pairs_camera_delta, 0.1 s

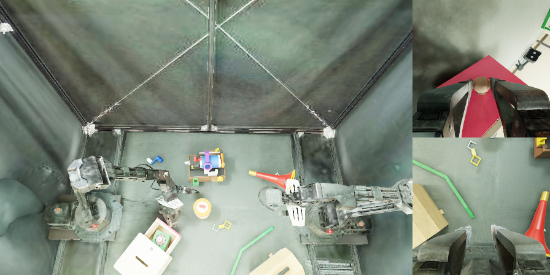R 265 254 1001, -29 43 86, 1 -89 45, 26. L -141 355 1152, 16 96 25, 63 10 -77, 21. Camera 1245, 1 -45 -89

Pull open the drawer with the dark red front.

R: position x=+0 y=+0 z=+0 grip=+1 | L: position x=+5 y=-7 z=+2 rotation rx=+0.9 ry=-0.2 rz=-1.2 grip=-6
